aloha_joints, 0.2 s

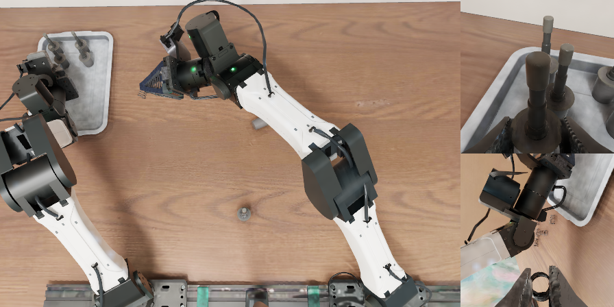R joints 38 139 121 -17 -49 48, 414 227 182, -4 92 -38, 25 -36 -90, 15. L joints 28 134 71 41 11 3, 534 505 47, 89 28 -36, 30 -95 1, 26. Camera 28 39 888, 32 2 -95, 0 -100 -2
[0.491, 2.339, 1.246, 0.722, 0.184, 0.051, 0.27, 0.665, 2.424, 2.106, -0.302, -0.861, 0.838, 0.15]

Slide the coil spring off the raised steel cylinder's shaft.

[0.485, 2.353, 1.265, 0.722, 0.135, 0.040, 0.00, 0.662, 2.430, 2.108, -0.302, -0.855, 0.832, 0.00]
